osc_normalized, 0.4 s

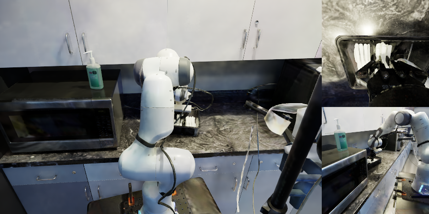R 562 -289 68, 6 -3 -100, 38 93 0, 23. Camera -465 112 818, 83 -23 -50, -26 -96 0

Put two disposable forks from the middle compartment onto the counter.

[0.002, -0.001, -0.005, 0.001, 0.001, -0.012, 1.00]
